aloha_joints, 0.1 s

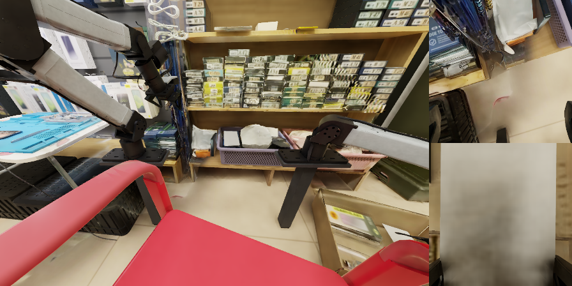R joints -125 187 126 -37 -23 -106, -188 -680 61, 39 -11 -91, -34 -94 -3, 80. L joints -19 51 40 -50 0 0, 209 227 510, 46 -16 -87, -33 -94 0, 98. Camera -393 12 669, 87 3 -50, 3 -100 -1
[-0.328, 0.883, 0.698, -0.878, 0.003, 0.007, 0.99, -2.182, 3.256, 2.192, -0.650, -0.401, -1.853, 0.81]

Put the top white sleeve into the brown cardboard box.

[-0.328, 0.883, 0.698, -0.878, 0.003, 0.007, 1.00, -2.161, 3.388, 2.341, -0.664, -0.426, -1.824, 0.76]
